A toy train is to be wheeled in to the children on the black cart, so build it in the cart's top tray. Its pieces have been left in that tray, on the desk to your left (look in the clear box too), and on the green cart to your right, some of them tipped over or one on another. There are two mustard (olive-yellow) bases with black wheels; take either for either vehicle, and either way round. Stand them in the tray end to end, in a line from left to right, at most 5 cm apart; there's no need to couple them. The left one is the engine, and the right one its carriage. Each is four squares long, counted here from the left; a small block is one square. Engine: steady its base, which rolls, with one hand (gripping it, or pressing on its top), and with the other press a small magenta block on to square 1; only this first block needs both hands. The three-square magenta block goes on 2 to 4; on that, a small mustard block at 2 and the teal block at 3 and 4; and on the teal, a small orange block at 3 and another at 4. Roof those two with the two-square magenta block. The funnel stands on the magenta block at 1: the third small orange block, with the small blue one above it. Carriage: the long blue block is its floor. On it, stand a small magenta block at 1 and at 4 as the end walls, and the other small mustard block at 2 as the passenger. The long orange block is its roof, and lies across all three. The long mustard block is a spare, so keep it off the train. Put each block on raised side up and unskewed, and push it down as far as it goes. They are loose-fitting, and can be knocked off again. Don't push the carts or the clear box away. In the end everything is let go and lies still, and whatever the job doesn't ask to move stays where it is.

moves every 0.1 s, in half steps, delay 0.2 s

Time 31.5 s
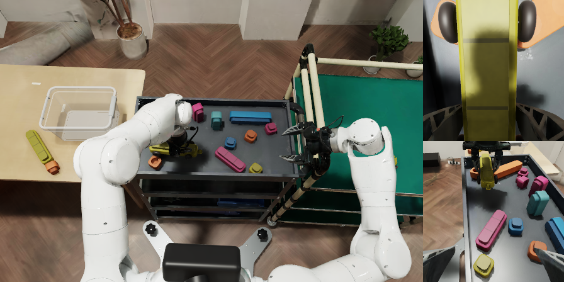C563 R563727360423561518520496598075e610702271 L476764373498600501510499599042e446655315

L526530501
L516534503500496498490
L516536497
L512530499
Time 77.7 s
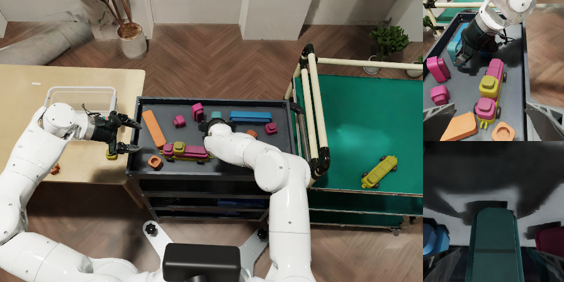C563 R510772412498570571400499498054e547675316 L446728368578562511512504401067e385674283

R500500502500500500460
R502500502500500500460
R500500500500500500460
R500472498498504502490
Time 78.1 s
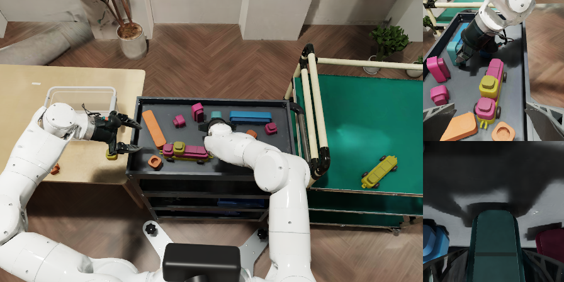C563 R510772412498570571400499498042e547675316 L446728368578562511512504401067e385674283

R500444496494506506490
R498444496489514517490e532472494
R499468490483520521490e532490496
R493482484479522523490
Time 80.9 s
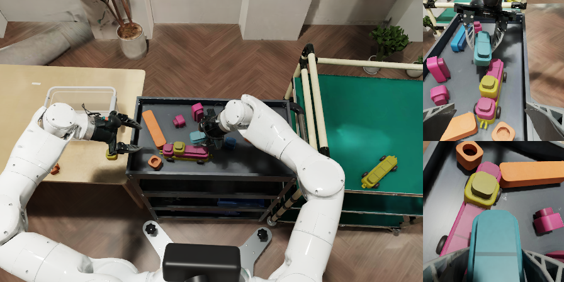C563 R494753381446583510482477596042e573680312 L446728368578562511512504401067e385674283

R491504486491510513490
R491504486489514515490e520528491
R495508484487512513490
R493502490490508509490
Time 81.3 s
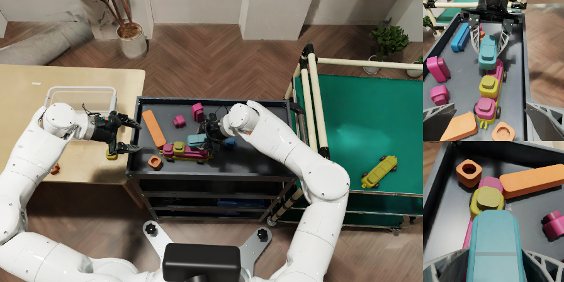C563 R492754378438578508494485599042e577684310 L446728368578562511512504401067e385674283

R496502494492508508490
R496504494491510511490
R498508492491510511490
R496506492491510511490
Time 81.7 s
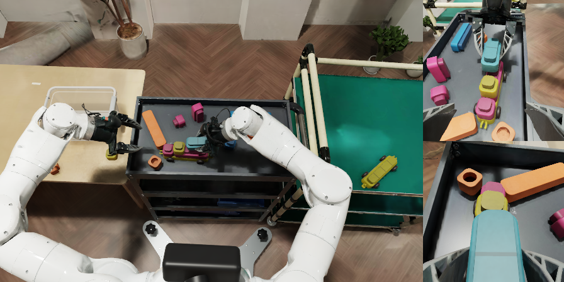C563 R491755375433574507502492600042e579688309 L446728368578562511512504401067e385674283

R496504494492508508490
R498500498496504504490
hold
hold
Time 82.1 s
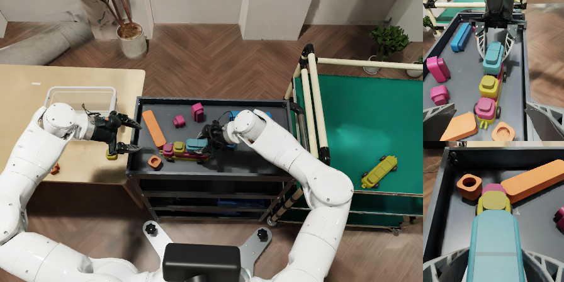C563 R491757374429571507508498600042e580691308 L446728368578562511512504401067e385674283

hold
R498504500
R494512500500500498490
R494518500
R498524500
R502526500
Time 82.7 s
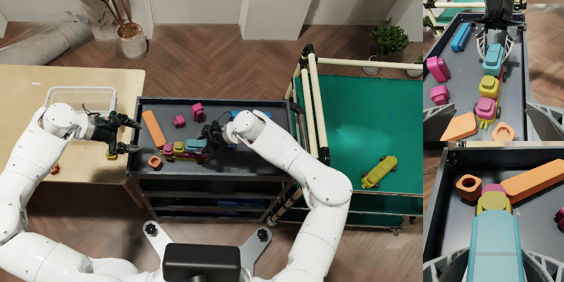C563 R490758374429571507508499600042e580692308 L446728368578562511512504401067e385674283

R500520500
R500516500
R500510502
R500512500
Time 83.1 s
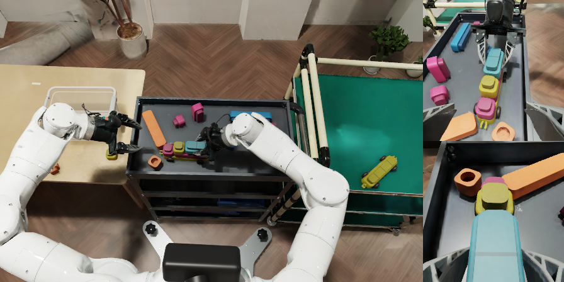C563 R490762374430571507508499600042e579693308 L446728368578562511512504401067e385674283

R500512500
R500516500
R500514500
R500510500
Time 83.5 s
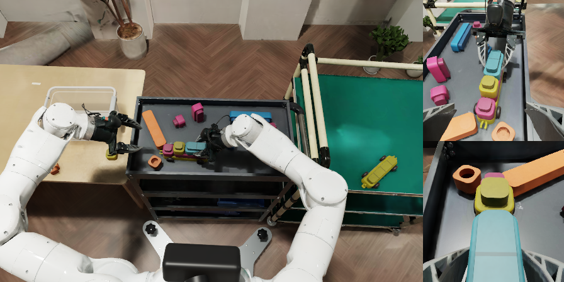C563 R490764374430571507508499600042e579694308 L446728368578562511512504401067e385674283

R502504500
R502504500
R502504500
R502504500
R502504500
R502504500
R502504500
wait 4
R502502500500500500516 L502516498494488508500
R502502500500500500516 L506532498489476517500
R512474497500500500514 L508530494489476519500
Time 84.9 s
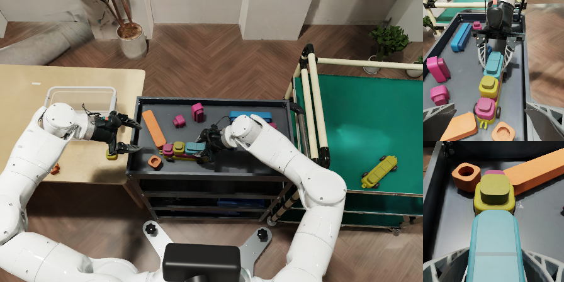C563 R489765374430571507508499600042e579695308 L446729368577563512514503401067e385674282

R520438499500500504500 L508524494491478517500
R520430501 L506518496493482512500
R510448499487506513511 L508526496491478515500
R502456496475510521511 L508532496487472519500
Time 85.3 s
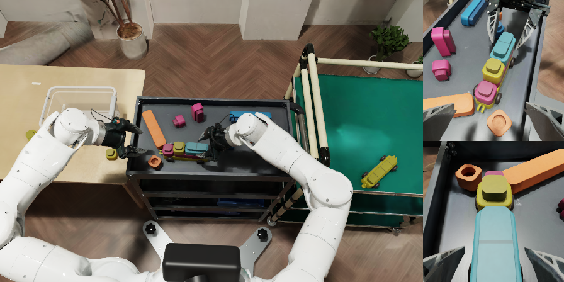C563 R494760374430571507509499600057e581693307 L447736367565573519531497405067e384673279

R506462500473512523506 L512534491485474519500
R506464500471512526500 L512534495487474519500
R504464498471512526500e504526494 L514536493487474521500
R506466496471510524500 L516538491485474521500
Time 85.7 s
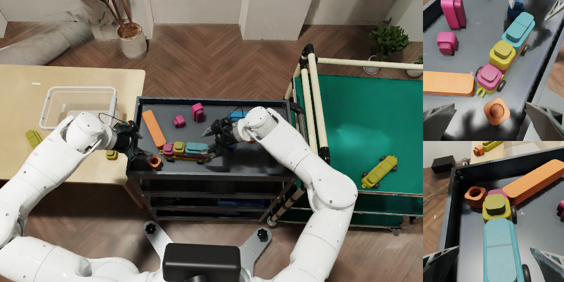C563 R495752373421561500514518597067e583693306 L447743367550583524551494414067e384672280

R504464494471510526500 L516538491485474519500
R504466496473512523500 L514538491485474519500
R502478498485508515500 L512524493491486513500
R502480496487506513500 L512522493493490510500
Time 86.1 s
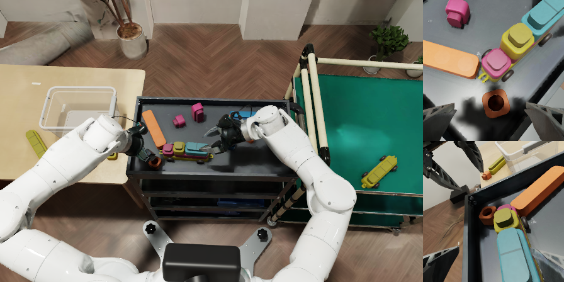C563 R496747371412547495517542589067e584697305 L449750366532592524570495428067e387671285

R500478494483506517500 L506524496491482513500
R504480494485506517500 L510524493491484513500e534466534
R502484498491504511500 L508514498494492508500e531458524
R500484498492502508500 L504500506498496508500
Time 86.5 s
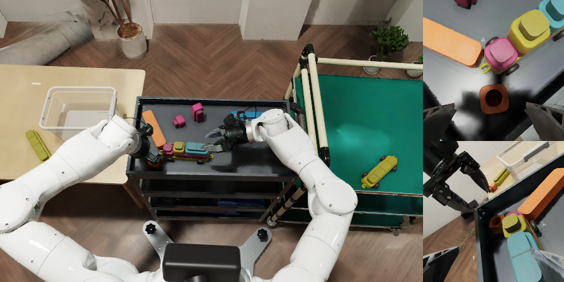C563 R497744370407537494517554583067e585700303 L450755364521596521579496438067e391670291

R498482496491502511500 L504502506498492508500
R498484496491504511500 L502512500494490508500
R500484498490504509500 L504512500494492508500e537464524
R500484496490504509500 L502514498494492508500e541458524
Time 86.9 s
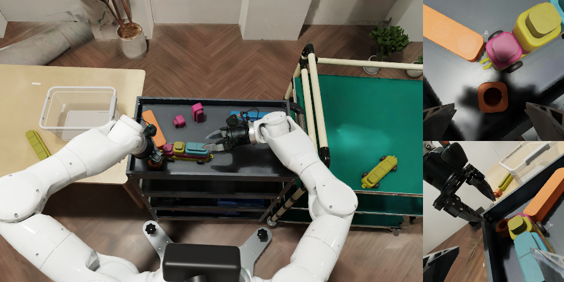C563 R498743369405532494515561578067e586701302 L450757365515597519583498444067e396665295

R500484496493504510500e506514492 L504502504498494508500
R500490498496502506500 L504498506
R498492500
R498488502
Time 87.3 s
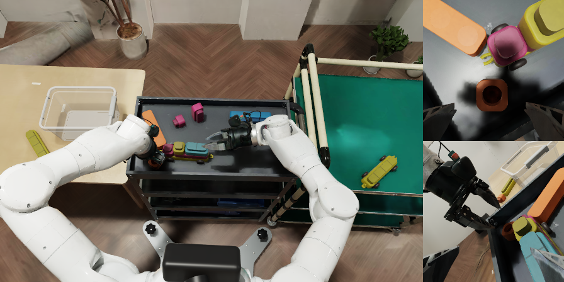C563 R498742368404527495515567573067e587703301 L451759364509598516586500449067e401660299

R498488502
R496488502
R498492502
R498494500
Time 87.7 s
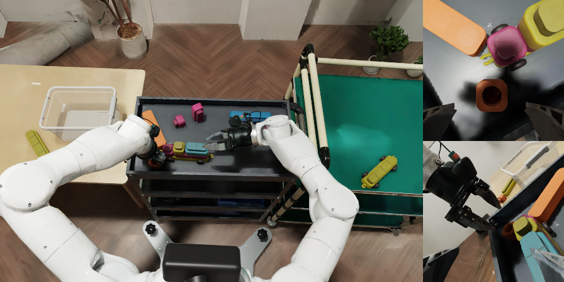C563 R498741368404526495514567573067e587703301 L451759364509598516586501449067e402660299

hold
hold
hold
hold
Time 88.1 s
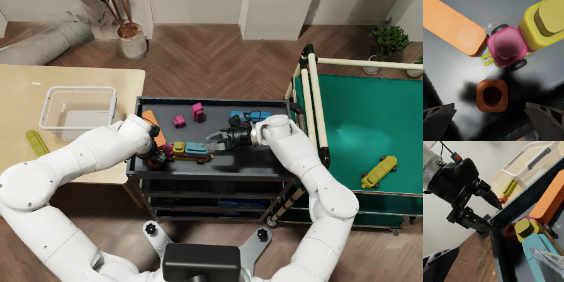C563 R498741368404526495514567573067e587704301 L451759364509598516586501449067e402660299

R504494498490504509500 L500530502
R508490494481506515500 L500560504
R509498489481506513500 L502566496
R507494490479506517500 L502562494
R505490486471508522500 L502562496e519518523
R503492486469510522500 L500550494e519510519
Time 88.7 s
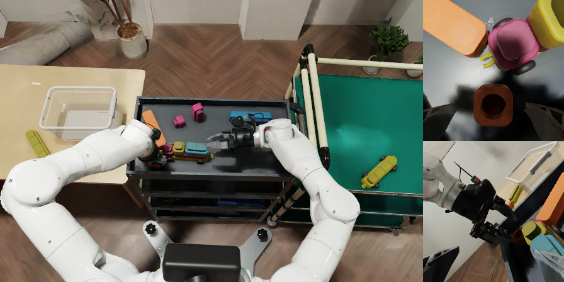C563 R499738367401516496510576565067e588706299 L451769366509598517586501449067e404663302

R503490486469510522500 L502528496
R499486484469508522500 L502512498498500500460
R497488484469508522500 L500506496498500500460
R493488482471508520500 L502472496504502498460
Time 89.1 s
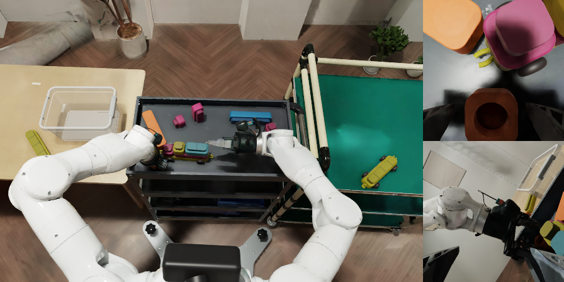C563 R500734365400499502500589546067e591710295 L451777365509598517586501449060e406665305

R491490482471508520500 L502442496508504494460
R493492488481506513500 L500450502506502494460
R491494486481506513500 L500456498515504487460
R489486489473508519500 L505452490525510481490
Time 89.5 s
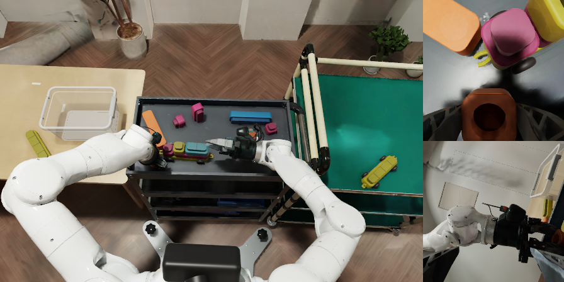C563 R499731363402486510489595528067e594714290 L451771365511598519585501448041e402663301

R483490483469508520500 L507446486529510476490
R481490483469510520500 L511446489531510476490
R487494487483506511500 L520448491529510476490
R493502490 L524452493529510476490
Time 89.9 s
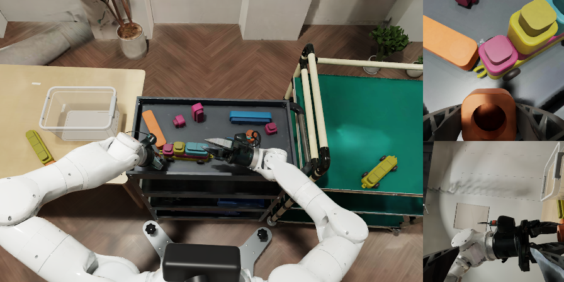C563 R496728361405476521478597510067e596716286 L453761364524590535581501441041e392664290

L528454496529510476490
L530458496529510476490
L532458498529512476490
L534462496529512476490
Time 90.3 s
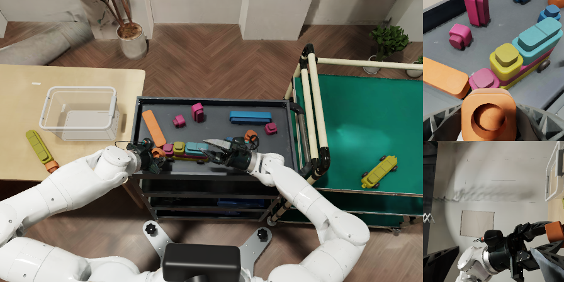C563 R495728360406474523475597506067e597717284 L459751363541576551576503434041e383670277

L532462498529510476490
L534466496527510479490
L534468498527512479490
L536470496527512479490
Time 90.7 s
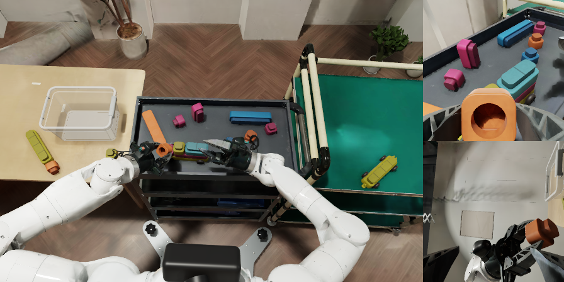C563 R495728360406474523475597506067e597717284 L466742364557554561570506429041e380677270

L532472496527512481490
L534474496527512481490
L534478498523512483490
L530486496519510487490e509504528
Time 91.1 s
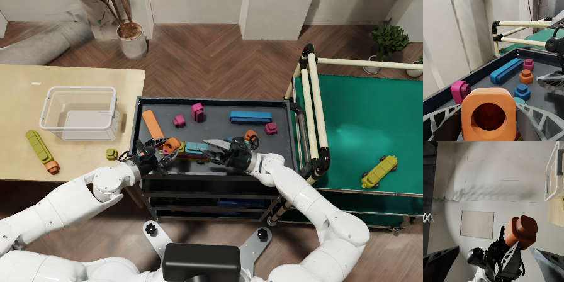C563 R495728360406474523475597506067e597717284 L474733364570529565565512425041e379679270

L526488497516508491490e507508526
L514504495506504496490
L512498497506504496490
L514490499510506493490
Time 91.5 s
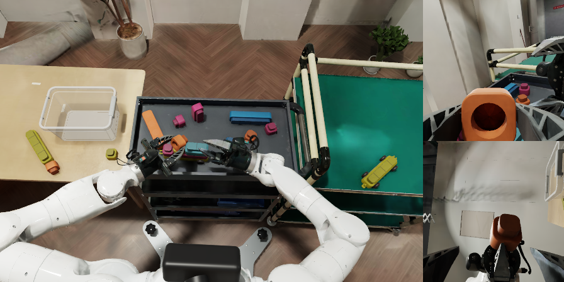C563 R495728360406474523475597506067e597717284 L479728364576513564562516423041e381679275

L514494499510506495490
L512498497508504498490
L512496497506504496490
L512494497506504496490
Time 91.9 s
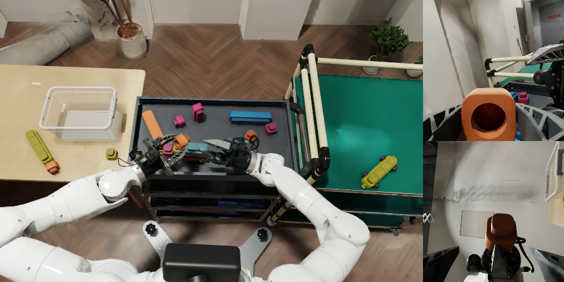C563 R495728360406474523475597506067e597717284 L481726364578505562560519422041e382679279

L512496499506502496490
L510496499506502498490
L506502498
hold
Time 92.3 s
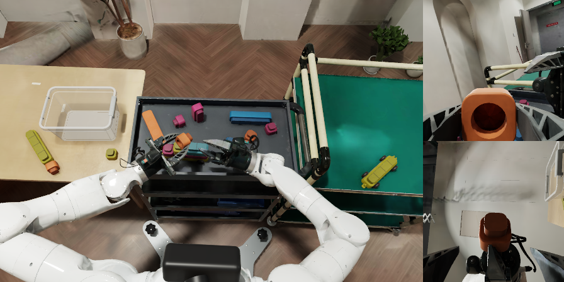C563 R495728360406474523475597506067e597717284 L483725364579500561560520422041e383679281

hold
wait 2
R474494505500498502500
R454490510500498504500
R452484509
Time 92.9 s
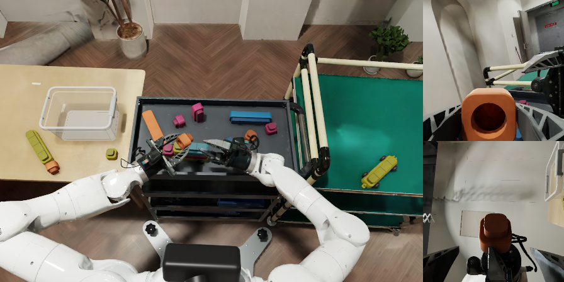C563 R494728360406474523475597506067e596717285 L484725364580500560559521422041e384679282

R470490508
R474490507500498502500
R476490507
R478492505
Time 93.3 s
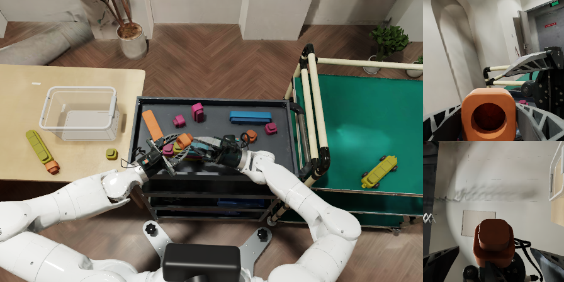C563 R486726362407472523473596505067e592719288 L484725364580499560559521422041e384679282

R482494505
R486494503
R488494505
R490496503
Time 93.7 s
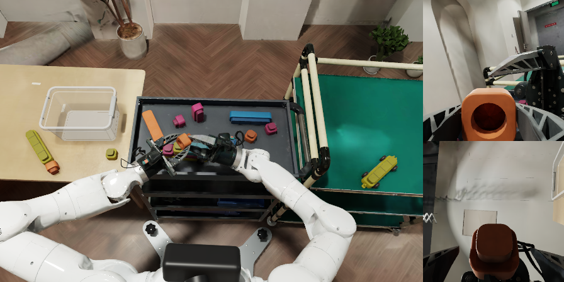C563 R482725362407472522472596505067e590720290 L484725364580499560559521422041e384679282

R490496503
R490496505
R490494505
R494496502500500500460
